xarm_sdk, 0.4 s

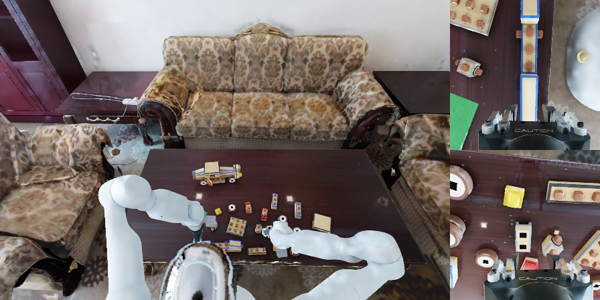R 489 -246 78, 52 6 -85, -11 99 0, 48. L 404 114 99, 0 -1 -100, -100 -4 0, 42. Camera -81 -59 1262, 70 4 -71, 3 -100 -3
right.set_servo_cartesian([489.1, -246.1, 78.4, 180.0, 31.3, -173.7])
right.set_gripper_position(405)
left.set_servo_cartesian([403.6, 114.2, 99.1, -179.9, -0.3, -87.5])
left.set_gripper_position(357)

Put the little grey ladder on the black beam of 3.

right.set_servo_cartesian([488.1, -261.7, 59.3, 179.9, 30.4, -175.3])
right.set_gripper_position(415)
left.set_servo_cartesian([403.1, 112.5, 99.5, -180.0, -0.4, -87.4])
left.set_gripper_position(364)
